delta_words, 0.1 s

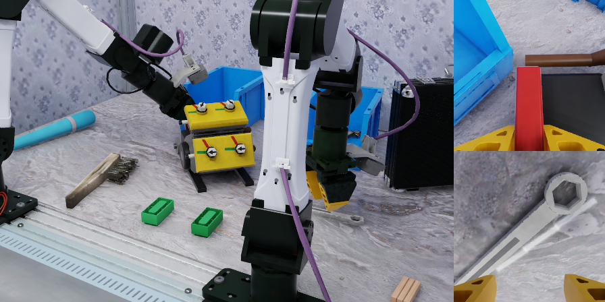R 168 470 888, -3 100 -4, 31 -3 -95, 45. L -73 427 1215, 73 65 20, 27 0 -96, 16. Camera 513, 0 39 92, 100 1 0

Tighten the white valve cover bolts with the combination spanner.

R left 11 up 16 away 12 tipaway 1 ccw 35 open 1 L close 16
